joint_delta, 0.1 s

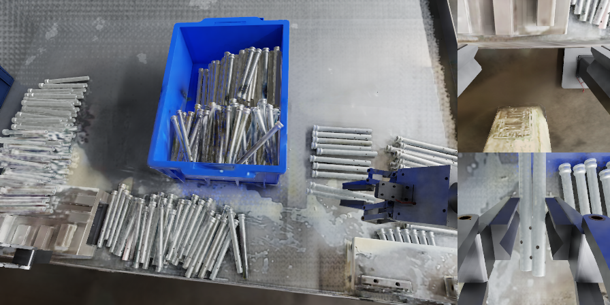R joints 156 -72 -118 -59 59 89 -49, 496 -101 57, 18 48 -86, 98 -12 15, 21. L joints 35 46 -66 -115 -80 129 -68, 318 467 147, 2 -1 -100, -1 -100 1, 82. Camera 338 45 650, 36 16 -92, 12 -98 -12

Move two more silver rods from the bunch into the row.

R521496512625521480340479 L496499500504499502502500
